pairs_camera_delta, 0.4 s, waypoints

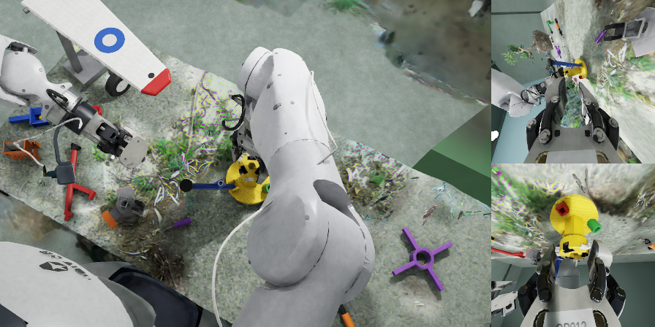R 10 7 911, -14 54 83, 84 51 -19, 62. L -201 -8 854, 76 58 28, -40 8 92, 20. Camera 956, 0 -34 -94

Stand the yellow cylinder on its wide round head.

R: position x=-1 y=+3 z=+7 rotation rx=+0.7 ry=-0.2 rz=+0.7 grip=-41 | L: position x=+0 y=+0 z=+0 grip=+1
